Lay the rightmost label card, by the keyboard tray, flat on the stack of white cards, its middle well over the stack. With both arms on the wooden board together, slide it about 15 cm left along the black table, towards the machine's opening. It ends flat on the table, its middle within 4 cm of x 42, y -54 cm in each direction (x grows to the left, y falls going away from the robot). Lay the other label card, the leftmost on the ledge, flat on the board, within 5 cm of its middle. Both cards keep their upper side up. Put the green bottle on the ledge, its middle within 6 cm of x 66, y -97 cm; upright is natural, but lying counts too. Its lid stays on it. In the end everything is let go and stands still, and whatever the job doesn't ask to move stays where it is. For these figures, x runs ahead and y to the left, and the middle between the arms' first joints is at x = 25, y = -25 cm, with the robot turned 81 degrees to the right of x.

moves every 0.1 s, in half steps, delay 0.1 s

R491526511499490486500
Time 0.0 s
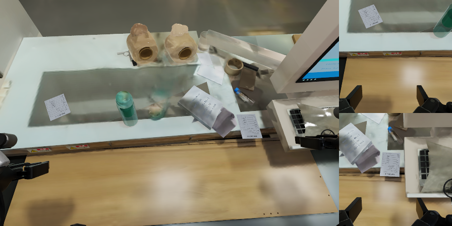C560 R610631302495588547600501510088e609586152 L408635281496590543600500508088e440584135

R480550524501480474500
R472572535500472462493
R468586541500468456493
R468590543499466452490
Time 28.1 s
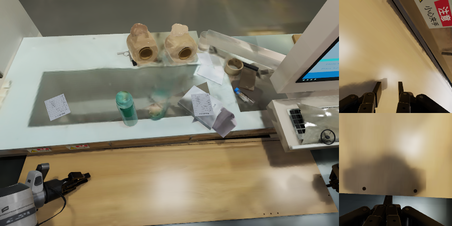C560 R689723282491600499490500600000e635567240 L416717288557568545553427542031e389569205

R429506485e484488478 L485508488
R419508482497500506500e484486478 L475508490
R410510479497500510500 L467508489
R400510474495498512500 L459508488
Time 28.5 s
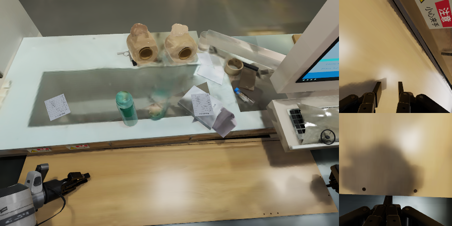C560 R689723282495600501491498600000e634566238 L415716288558567546552426542031e389570205

R390510471493498513500 L453508489
R385512467493498513500 L449508489
R500500500500500500500 L500500500500500500500
R500500500 L500500500
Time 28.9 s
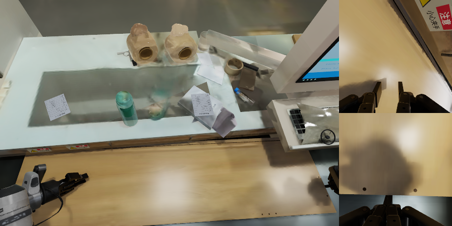C560 R686722281496600503491497600000e633565236 L413716288559566546552425542031e388570205

R504502502 L506500501
L506500501
L506500501
R504502502 L506504501
R504502500 L506508501
R504502500 L506512501
R500500500 L500500500
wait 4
L500502500
hold
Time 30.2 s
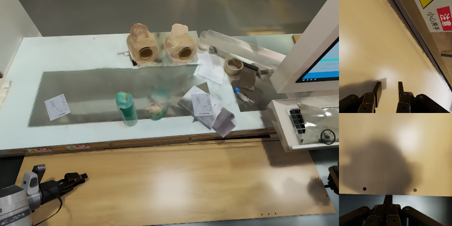C560 R686722281496600503491497600000e633565236 L413716288559566546552425542031e388570205

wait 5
R492504497
R482508494498500504500
R473510491497498506500
R463512488495498508500
R451514485493498509500 L496504496
R441516482493498513500 L493506491
R431518481493498513500 L485506490
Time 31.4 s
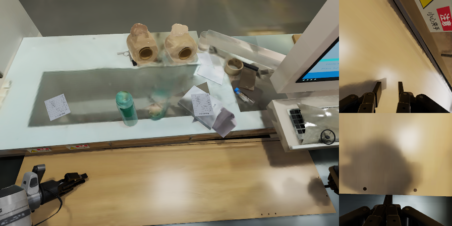C560 R686722281496600503491497600000e633565236 L413716288559566546552425542031e388570205

R422520478493498513500 L475506492
R412520475493498511500e491494489 L467506491
R402520470493498511500e487492487 L459506492
R393520467493498511500 L453506491
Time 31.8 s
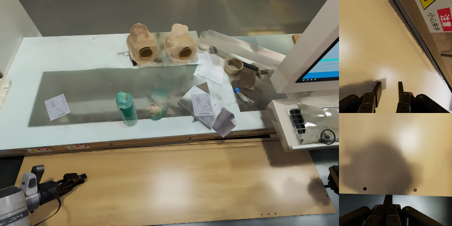C560 R686722281495600502491497600000e633565236 L412716287560566547551424541031e388570204

R383520462493498511500 L448508493
R373520459493498511500 L446508493
R370520457491498513500 L446508495
R368518455491498513500 L446508495
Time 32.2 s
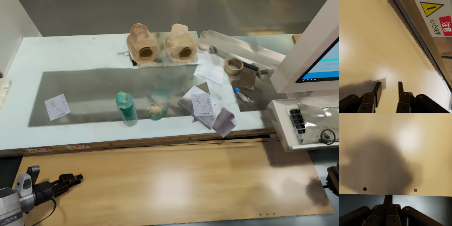C560 R684722280496600503491497600000e633565235 L408716287560565547551424540031e387570204

R366518455491498513500 L450508493
R366518453493498513500 L454508494
R500500500500500500500 L500500500500500500500
R500500500
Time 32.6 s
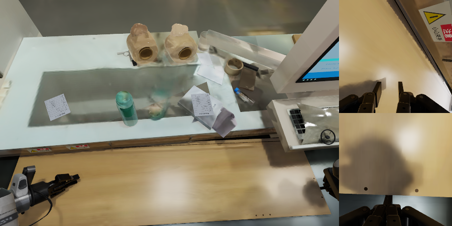C560 R681723279495600502491497600000e631564234 L404716287560565547551424541031e387570203

L504498500
L504498500
L504502500
L504506500
L504510500
L504514500
R500500500 L500500500
hold
L500498500
L500496500
L500494498
L500494498
L500494498
L500496498
L500496498
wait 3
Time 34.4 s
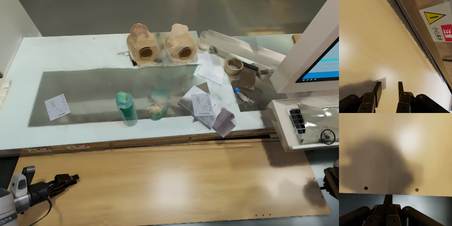C560 R681723279495600502491497600000e632564234 L404716286560565547551424541031e387570203

hold
hold
hold
L500504502
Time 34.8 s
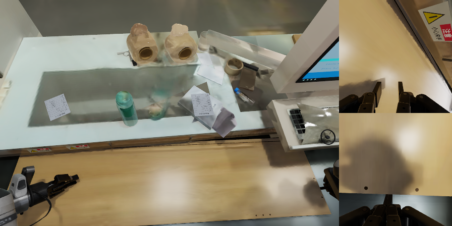C560 R681723279495600502491497600000e632564234 L404716286559565547551424541031e388570203

L500508502
L500512502
L500516502
L500520502
L502522504
L502522504
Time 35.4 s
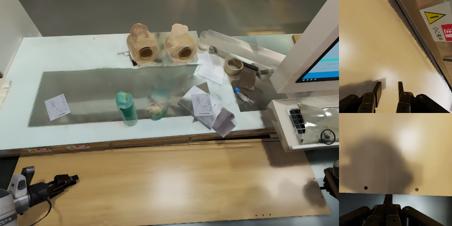C560 R681723279496600503491497600000e632564234 L404716286559566547551425541031e388570203

L502524504
L500500500500500500500
hold
L500498500
hold
hold
L500500500
hold
L500502500
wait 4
R490502497498500502500
R481502492498500504500
R471504489495500508500
R463506488495500510500
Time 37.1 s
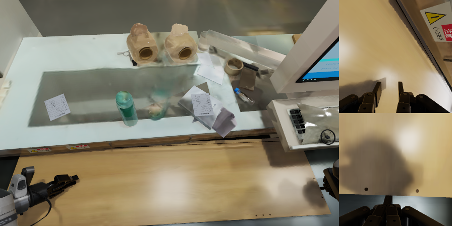C560 R680723279495600502491497600000e632564234 L404716286559566547552425541031e388570203

R453508485493498511500 L496504496
R442510480491498513500 L493506491
R434512477491498513500 L487506493
R424514475491498513500 L479506492
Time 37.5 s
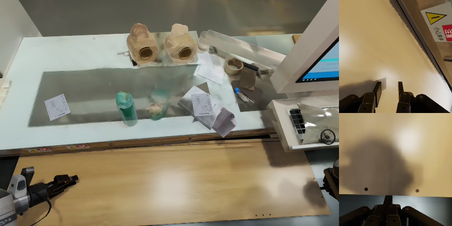C560 R680723279495600503491497600000e632564234 L403716286558566547551425542031e388570203

R414514472491498513500 L473506493
R407514467491498513500 L465506493
R399514462491496513500 L460506494
R391516459491496513500 L460506496
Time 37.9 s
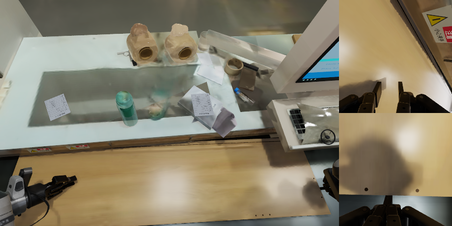C560 R680723279496600503492496600000e631564234 L401716285559565547551424541031e388570203

R388516455491496513500 L460506498
R386516453488496515500 L460506500
R384518453488496515500 L462506500
R384518451488496515500 L466506501
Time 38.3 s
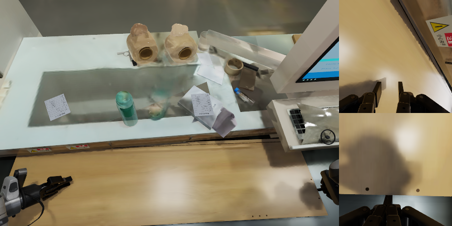C560 R676722277496600504492495600000e629563232 L397716284558566548551425541031e387570202

R386518451488496515500 L468506503
R386518451488496515500 L470506503
R384518451488496515500 L471506505
R384518449487496515500 L473506505
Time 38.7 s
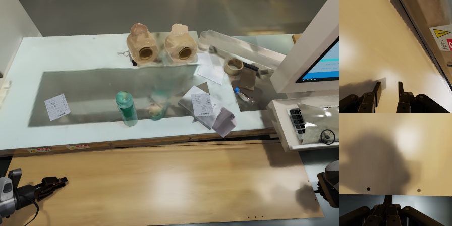C560 R672722275497600505492495600000e626562231 L392716284557567548552426542031e387571201

R384520449486496517500 L475506508
R384520449486496517500 L475506508
R384520451486496517500 L475506510
R384518451487494515500 L475506510
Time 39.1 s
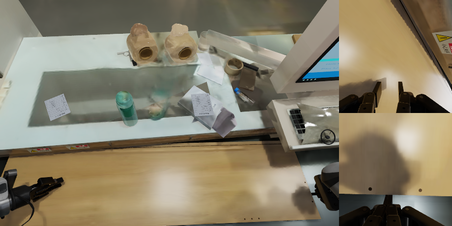C560 R667722273496600505493495600000e623561230 L388716283557567547553426542031e386571201

R386518451488494515500 L477506510e465524487
R388520453488494515500 L479506510e465524487
R390520455487494515500 L481506510
R394520455486494517500 L481506508
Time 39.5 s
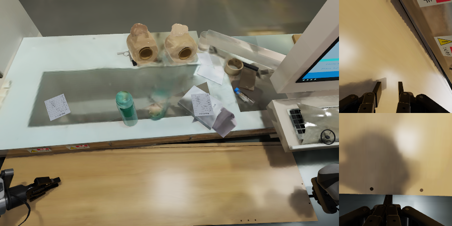C560 R664722271497600505493495600000e621560229 L385716283557568547553426542031e385572200

R394520457486494517500 L479506506
R396520458486494517500 L479506506
R397520460486494517500 L483506506
R403522462486494517500 L487506507
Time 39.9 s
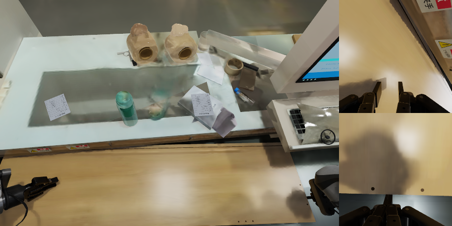C560 R661722269497600505493495600000e619559228 L382716284557567547553426542031e384573200

R407522465486494517500 L493506505
R411522467486494517500 L495506506
R413522467486494517500 L497506506
R415522468486494517500 L497506506
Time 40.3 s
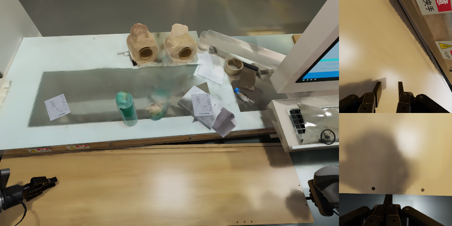C560 R660722268497600505493495600000e618559228 L381716284557567547552426542031e383573200

R415522468486494517500 L498506504
R415522468486494517500 L498506504
R415522468486494517500 L498506502
R415522468486494517500 L498508502
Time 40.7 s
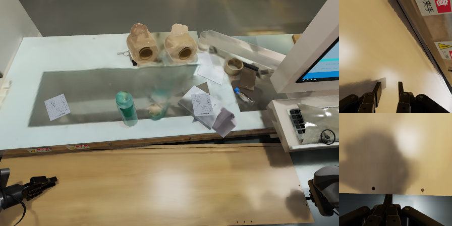C560 R660722268497600505493495600000e618559228 L381716284559566547551425541031e382574199

R415522468486494517500 L498508500
R415522468486494517500 L498508500
R415522468486494517500 L498508500
R434518471486494517500 L500478502498496502500
R454516475486494517500 L502448504498494504500
R474512477486494517500 L503418506496492504500
R476512480488494517500 L504420502495494506500
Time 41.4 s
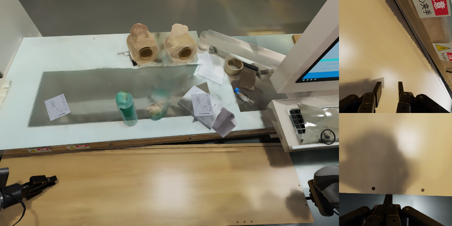C560 R660722268496600504492495600000e618559228 L381714286559565548550424541031e383573199

R496506483488498515500 L505412494491492509493
R515500491491498511500 L511408491489492509493
R535494495491498509500 L515402489489490509495e700426568
R538494502493500507500 L514426483487492511500
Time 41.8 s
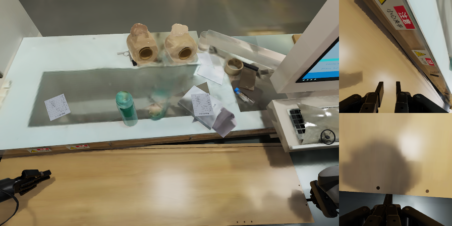C560 R660722267493600502490497599000e618559227 L380703289558564551548423542024e393567200

R542470500495502506540 L510416505485490515500
R541450494495502506540 L507402531485486515500
R535436489496500504540 L500416558485484515492e681488584
R534428485496498502540 L495436576487484515492e632496567
